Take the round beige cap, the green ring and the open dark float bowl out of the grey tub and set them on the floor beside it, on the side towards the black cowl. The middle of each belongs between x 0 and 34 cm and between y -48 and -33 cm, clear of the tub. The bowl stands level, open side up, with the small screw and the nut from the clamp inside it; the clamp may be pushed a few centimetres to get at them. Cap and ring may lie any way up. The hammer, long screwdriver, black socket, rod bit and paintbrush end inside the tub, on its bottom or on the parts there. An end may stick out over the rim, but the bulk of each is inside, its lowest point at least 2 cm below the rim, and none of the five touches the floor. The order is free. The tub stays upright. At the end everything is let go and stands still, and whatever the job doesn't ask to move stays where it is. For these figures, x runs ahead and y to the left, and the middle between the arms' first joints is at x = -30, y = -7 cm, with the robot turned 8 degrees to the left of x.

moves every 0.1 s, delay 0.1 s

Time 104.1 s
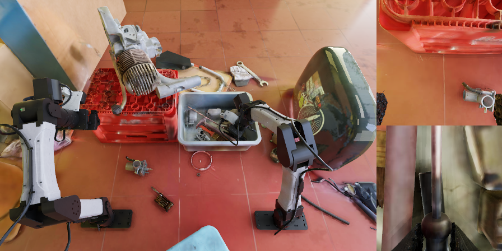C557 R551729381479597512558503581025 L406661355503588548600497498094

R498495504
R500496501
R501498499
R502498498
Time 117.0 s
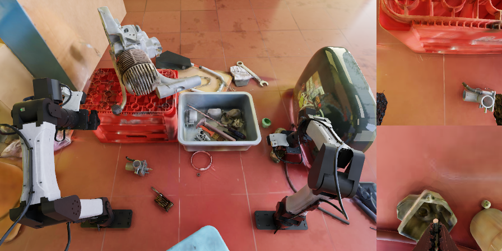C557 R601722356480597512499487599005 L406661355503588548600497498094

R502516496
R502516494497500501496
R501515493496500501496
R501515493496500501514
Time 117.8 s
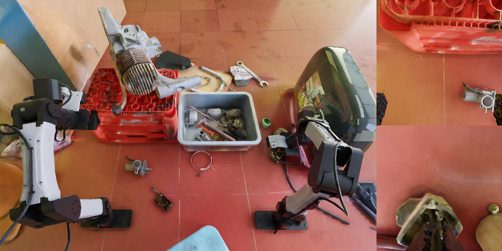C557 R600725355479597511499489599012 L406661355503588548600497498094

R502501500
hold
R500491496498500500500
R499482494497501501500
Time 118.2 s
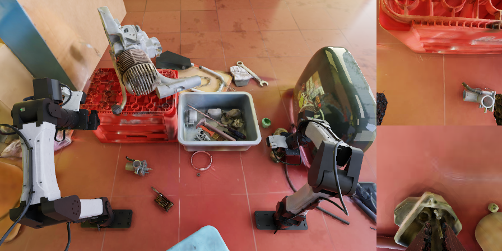C557 R601725355479597511499488599012 L406661355503588548600497498094

R483474489498499499500
R467467486500496497500
R446468479502490494500
R432475471502486492500
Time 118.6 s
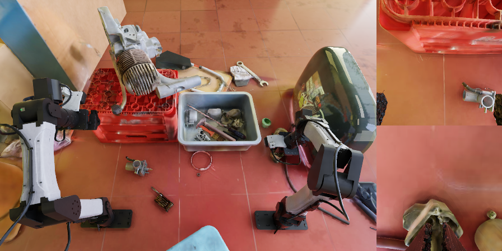C557 R595721354479597510494488599012 L406661355503588548600497498094

R428487462500484490506
R431494460499484489506
R433495462499482488508
R435495465501481488505
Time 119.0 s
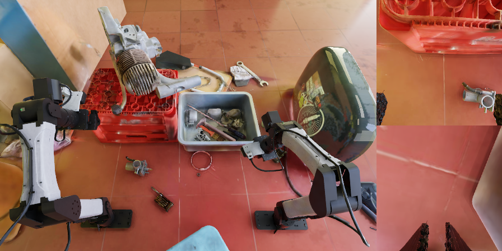C557 R568717344482598507467487593018 L406661355503588548600497498094

R436494466501480488506
R435493470502480488500
R433493475502480489506
R431493477502479490500
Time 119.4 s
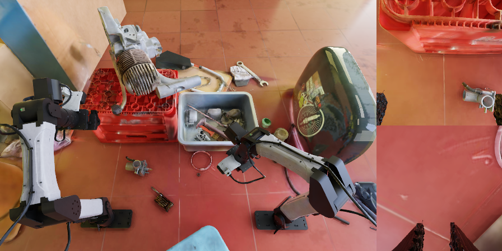C557 R543718332490599501439493579025 L406661355503588548600497498094

R430497481502480491505
R428501483503480492500
R440512498503483494500
R453520510503486495500
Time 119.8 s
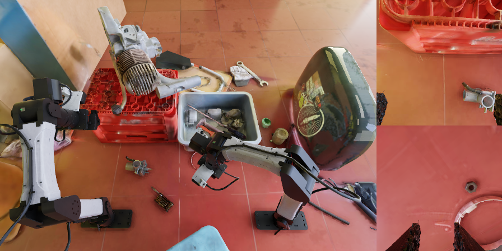C557 R516720326495600498420498560030 L406661355503588548600497498094

R478520519503492495500
R491515523503495496500
R497503518504497499500
R496496516505498500500
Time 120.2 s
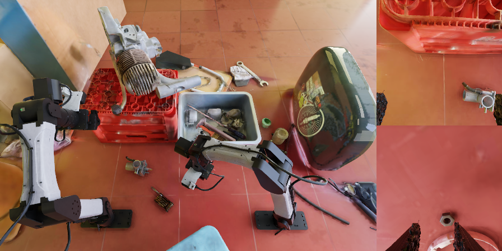C557 R509729328501600495415504552030 L406661355503588548600497498094

R496493511505498501500
R495493509505499501500
R495493509505499500500
R496493509505499500500
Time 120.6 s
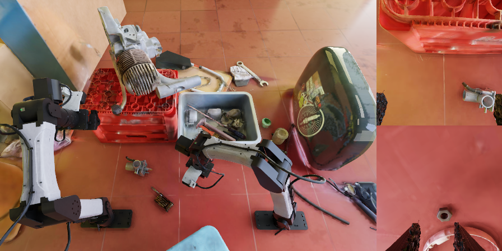C557 R509729329501600495414503551030 L406661355503588548600497498094

R496494507504499500500
R500497504
R501499501
hold
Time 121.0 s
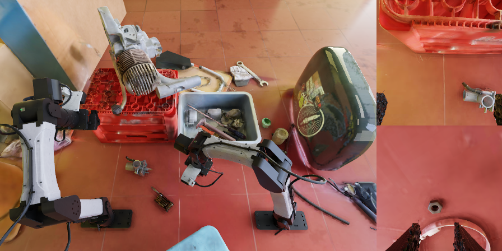C557 R508727332500600499414500551030 L406661355503588548600497498094

hold
R501500498
R501501498
R502501498
R502501499
R502501499
R501500498
R501500498
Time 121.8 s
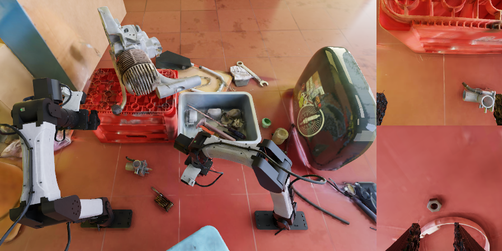C557 R508727332500600499414501551030 L406661355503588548600497498094

hold
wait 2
R498508501501501501500
R497515502
R498523502
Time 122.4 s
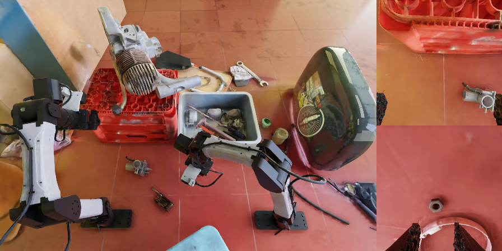C557 R508727332501600499414501551030 L406661355503588548600497498094

R499530502
R501529500
R501524500501501501500
R499515501
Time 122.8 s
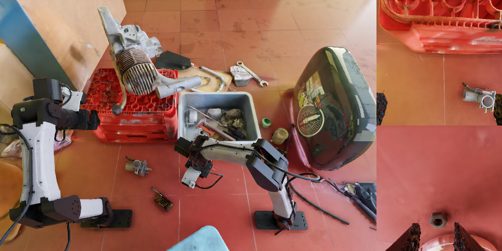C557 R509734331502600498414503551030 L406661355503588548600497498094

R498509502
R498507501
R500507500
R500507500
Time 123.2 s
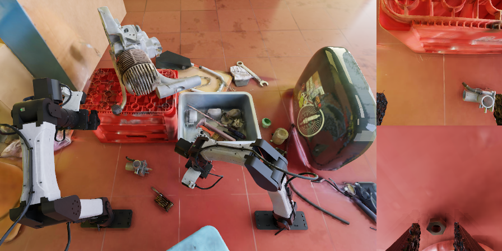C557 R509735332501600499414502551030 L406661355503588548600497498094

R500507500
R500505500
R500503501
R499502500
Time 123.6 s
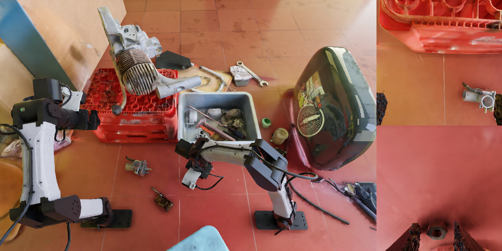C557 R509737332501600499414501551030 L406661355503588548600497498094

R500501500
hold
R500501500500500500470
R500501500500500500470
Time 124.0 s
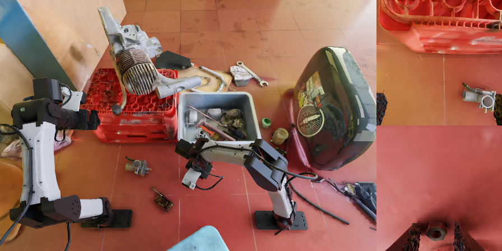C557 R509737332500600500414501551023 L406661355503588548600497498094

R502501499499500499486
R502501499499500499486
R502501499499500499486
R500491500501500501490
R498482501502501504490
R498465504507503513490
R498447507512505523490
R510437510517508530490
